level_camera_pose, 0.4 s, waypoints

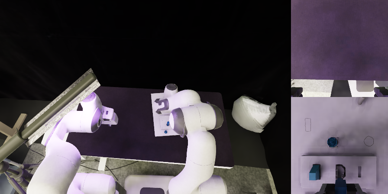R 140 1163 669, -2 100 -2, 100 2 6, 11. L -277 911 435, -1 100 0, 100 1 -7, 78. Camera 1215, -2 83 56, 100 3 0
R535791417498600498600502506011 L431728359499600500600501493078

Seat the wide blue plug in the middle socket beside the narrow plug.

R535793420500600500600500506000
